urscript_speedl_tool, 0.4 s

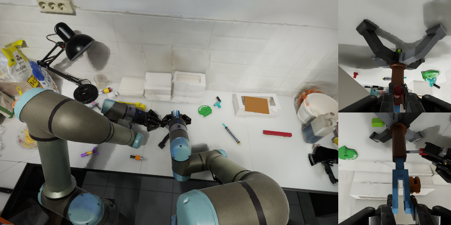R 46 825 547, -3 51 86, -100 0 -4, 29. L -19 928 549, 87 50 0, -4 7 100, 14. Camera 1053, 1 83 56, 100 -2 0

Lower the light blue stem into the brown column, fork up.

speedl(in_tool([0.000, 0.000, 0.000, 0.00, 0.00, 0.00]), a=5) # right
rq_move(255) # right
speedl(in_tool([-0.004, -0.001, 0.007, 0.00, 0.00, 0.00]), a=5) # left
rq_move(254) # left
